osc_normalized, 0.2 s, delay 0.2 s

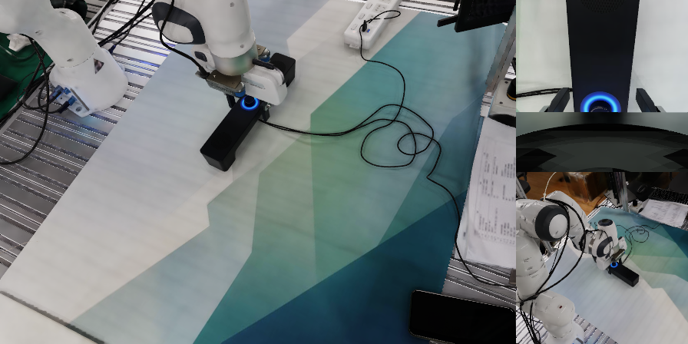R 434 43 42, -2 -1 -100, -100 7 2, 80. Camera 850 -445 779, -37 40 -84, 88 45 -17

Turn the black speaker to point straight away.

[0.000, 0.000, 0.000, -0.003, -0.002, 0.000, -1.00]
